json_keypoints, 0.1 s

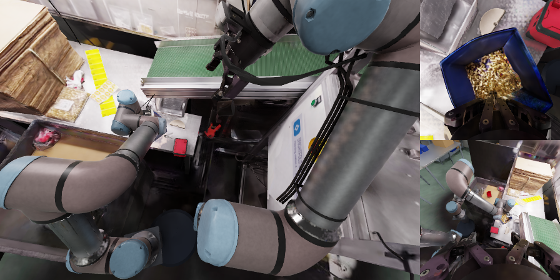R 380 -119 639, 9 43 -90, 99 -9 6, 88. L 613 167 36, -1 0 -100, -100 -7 1, 4. Camera 80 2 980, 38 -21 -90, -24 -96 12
{"right": {"points": [369.9, -171.5, 746.6, 327.0, -114.7, 635.9, 434.0, -124.2, 641.9]}, "left": {"points": [613.9, 166.5, 156.0, 601.5, 166.0, 36.0, 625.1, 167.5, 35.9]}}

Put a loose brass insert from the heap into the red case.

{"right": {"points": [369.6, -171.2, 746.6, 326.9, -114.6, 635.9, 433.9, -124.0, 642.0]}, "left": {"points": [615.2, 166.2, 161.5, 604.6, 165.8, 41.6, 624.5, 167.1, 41.5]}}
